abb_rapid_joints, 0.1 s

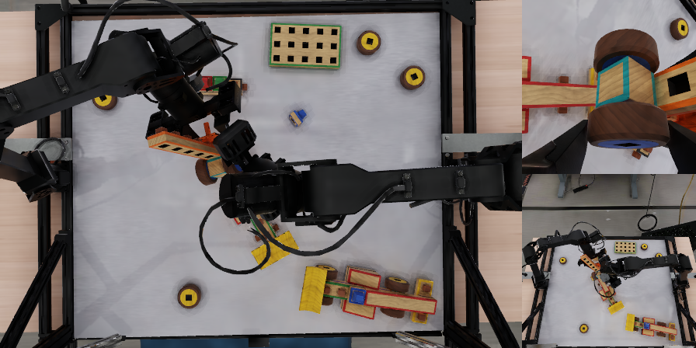R joints 3 111 101 -48 17 -38, 24 35 186, 25 53 -81, 74 44 51, 51. L joints 28 105 85 -60 43 -76, 65 74 158, -54 -43 -72, -27 90 -34, 51. Camera 0 -11 858, 0 0 -100, -1 -100 0
T_ROB_R: MoveAbsJ [3.2,111.2,101.1,-47.6,16.6,-37.7], vmax, fine, tool0;
T_ROB_R: g_MoveTo 51.3;
T_ROB_L: MoveAbsJ [27.7,105.2,85.1,-60.0,42.5,-76.1], vmax, fine, tool0;
T_ROB_L: g_MoveTo 51.3;

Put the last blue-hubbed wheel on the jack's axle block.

T_ROB_R: MoveAbsJ [2.5,108.9,98.3,-46.1,15.5,-38.5], vmax, fine, tool0;
T_ROB_R: g_MoveTo 10.3;
T_ROB_L: MoveAbsJ [27.7,105.0,84.8,-59.1,43.1,-76.9], vmax, fine, tool0;
T_ROB_L: g_MoveTo 10.5;
